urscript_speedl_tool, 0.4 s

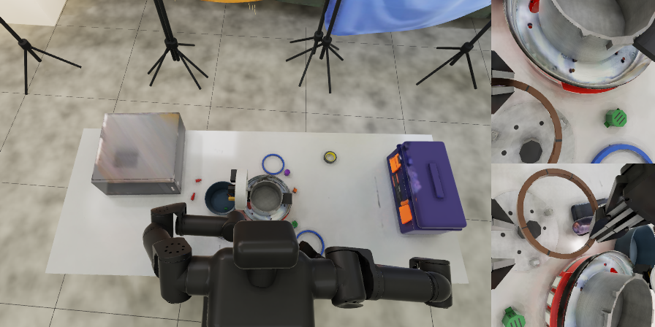R 191 1312 138, -58 71 40, 58 1 82, 30. L 49 1311 208, 21 91 35, 51 20 -83, 9. Camera 1404, 0 92 38, 100 0 0

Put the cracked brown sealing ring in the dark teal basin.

speedl(in_tool([-0.029, 0.062, -0.013, 0.01, -0.35, 0.00]), a=5) # right
rq_move(184) # right
speedl(in_tool([-0.074, -0.079, -0.030, 0.05, 0.05, -0.15]), a=5) # left
rq_move(255) # left
